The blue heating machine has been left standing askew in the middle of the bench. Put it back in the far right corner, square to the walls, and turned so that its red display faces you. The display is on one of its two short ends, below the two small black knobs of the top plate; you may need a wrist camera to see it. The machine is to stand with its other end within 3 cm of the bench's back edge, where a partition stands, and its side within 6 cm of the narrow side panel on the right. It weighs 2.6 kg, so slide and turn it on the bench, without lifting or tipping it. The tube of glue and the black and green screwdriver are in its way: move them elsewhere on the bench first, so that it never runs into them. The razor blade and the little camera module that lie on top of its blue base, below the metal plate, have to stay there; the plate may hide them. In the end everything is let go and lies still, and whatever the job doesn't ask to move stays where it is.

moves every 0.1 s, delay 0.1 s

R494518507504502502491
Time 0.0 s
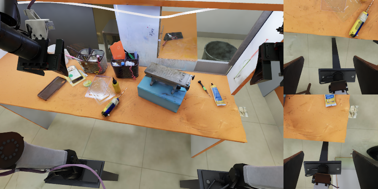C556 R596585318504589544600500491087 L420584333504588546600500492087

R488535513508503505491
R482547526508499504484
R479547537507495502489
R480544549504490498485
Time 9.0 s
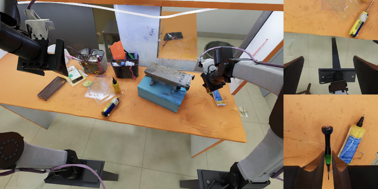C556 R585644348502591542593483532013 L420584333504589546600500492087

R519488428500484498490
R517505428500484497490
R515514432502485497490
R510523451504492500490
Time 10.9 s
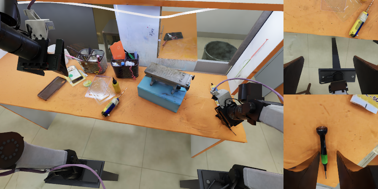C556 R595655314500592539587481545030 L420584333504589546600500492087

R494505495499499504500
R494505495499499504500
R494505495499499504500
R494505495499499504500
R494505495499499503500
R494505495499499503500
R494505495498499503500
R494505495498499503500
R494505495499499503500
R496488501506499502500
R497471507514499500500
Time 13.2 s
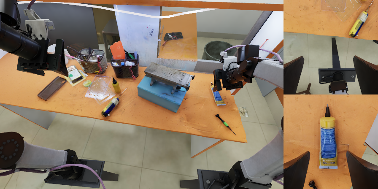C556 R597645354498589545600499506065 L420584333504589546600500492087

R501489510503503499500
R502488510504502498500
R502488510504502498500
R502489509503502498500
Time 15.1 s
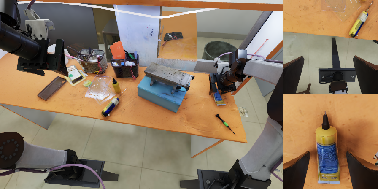C556 R598655356496594535600501507065 L420584333504589546600500492087

R499505506
R499505505500498499493
R499505505500498499493
R498505505500498500486
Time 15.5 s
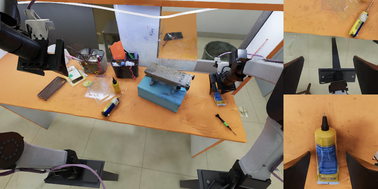C556 R598656356497594535600500508059 L420584333504589546600500492087

R498505505500499500486
R497505505500499501486
R497505504500499501486
R496505504500499501486
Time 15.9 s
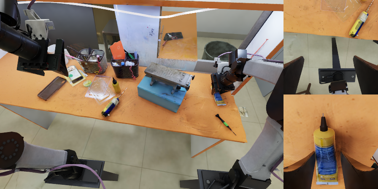C556 R598656357498594535600499508036 L420584333504589546600500492087

R496505504499499501486
R496505504499499501486
R496505504500499501486
R496505503500499502486
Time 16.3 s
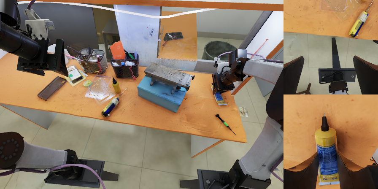C556 R598656357498594535600499508030 L420584333504589546600500492087

R495505503499499502493
R496505503499499502493
R496497505502499501493
R496489507504499501490
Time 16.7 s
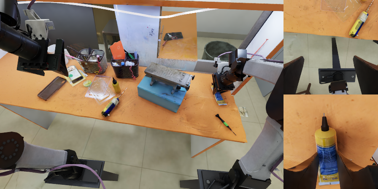C556 R598656357498594535600499508030 L420584333504589546600500492087

R497474510508499500490
R497459512511499499490
R498446513515499498490
R499435514518499497490
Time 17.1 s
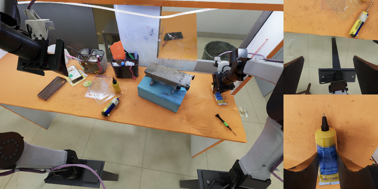C556 R598652358498592538600499508030 L420584333504589546600500492087

R498457511512499498490
R498485507505499500490
R497498505
R498498505
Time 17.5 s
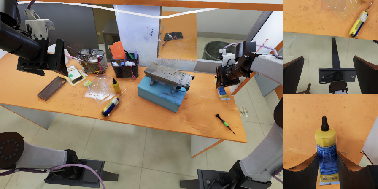C556 R598644359498589545600498508030 L420584333504589546600500492087

R498497505
R498496505
R499496505
R499496505
R499496505
R499496505
R499496505
R499496505
R499496505
R499496505
R499496504
R500496503
R500496503
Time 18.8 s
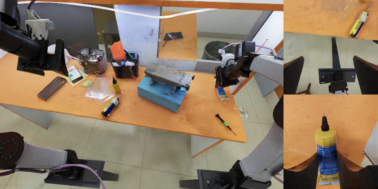C556 R598644360498589545600498509030 L420584333504589546600500492087

R501496503
R501496503
R501496503
R501496503
R501496503
R500497502
R500498501
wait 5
R493499487499493498490
R485499473498486496490
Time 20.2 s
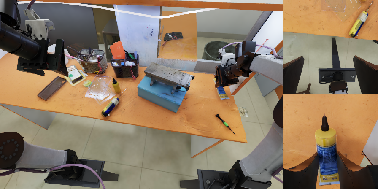C556 R598644360498589546600497509030 L420584333504589546600500492087

R476497457499476495490
R471491449502469496490
R470487450506464497490
R469489451508462498490
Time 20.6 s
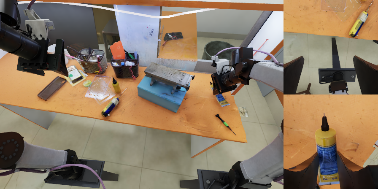C556 R589643346489589544594494535030 L420584333504589546600500492087

R467494452509460499490
R465497452509459500490
R463501454510459501490
R461503454510458501490
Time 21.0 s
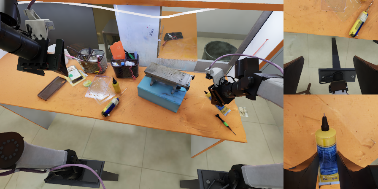C556 R579640331472585545574489567030 L420584333504589546600500492087

R459509454508458501490
R459514454506459500490
R464522456497465496490
R471528460490470491490
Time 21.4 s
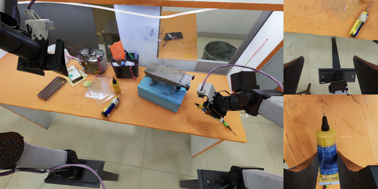C556 R566643319456583535541484590030 L420584333504589546600500492087

R484530470486481489490 L508509504501503505493
R497534476483489487490 L516517507501506510493
R505530482485496489490 L524528508502508516488
R507522488489499492490 L524531508504507520491
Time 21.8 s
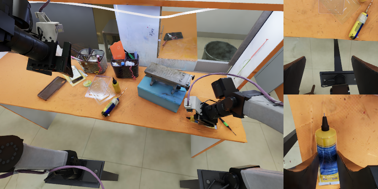C556 R561653310460591511523498597030 L428591337501588548598509481075

R507513493493500495490 L522533508506505523487
R506509494494500496490 L519534509507503524491
R504506495496500497520 L517535510509501524487
R504505494497500497520 L517534510512500524491
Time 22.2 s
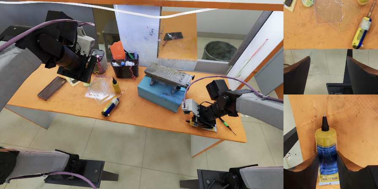C556 R562655310462592508523501597035 L438603341490584554592528472060

R503491499504500499514 L517532509515499523487
R503478504510500500500 L517531508516498522491
R502457509520500501500 L518531507518497519486
R502444511526500502500 L519533507519496518491
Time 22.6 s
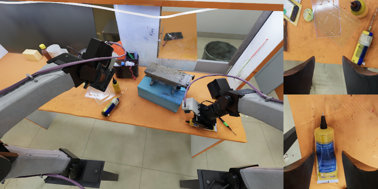C556 R561649312461590517523491597049 L450615345480570569584549475043

R503448516513500508495 L520535505520494515486
R504458522498500514495 L520534503522493513491
R505475544494497519492 L519532502524491507486
R503486559497495523495 L519530500525490503490
